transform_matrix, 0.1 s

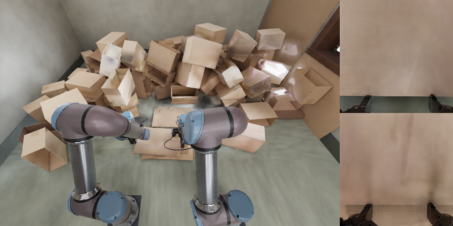R 476 -75 23, -1 -1 -100, 99 -11 -1, 87. L 519 319 21, 0 1 -100, -99 11 0, 88. Camera -100 6 1046, 66 2 -75, -1 -100 -3
right matrix: 0.108 0.994 -0.006 0.476 0.994 -0.108 -0.007 -0.075 -0.007 -0.005 -1.000 0.023; gripper: 0.087
left matrix: -0.109 -0.994 0.002 0.519 -0.994 0.109 0.013 0.319 -0.013 0.000 -1.000 0.021; gripper: 0.088

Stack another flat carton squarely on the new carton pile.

right matrix: 0.106 0.994 -0.003 0.501 0.994 -0.106 0.003 -0.081 0.003 -0.003 -1.000 0.024
left matrix: -0.111 -0.994 0.002 0.539 -0.994 0.111 0.004 0.305 -0.004 -0.001 -1.000 0.021
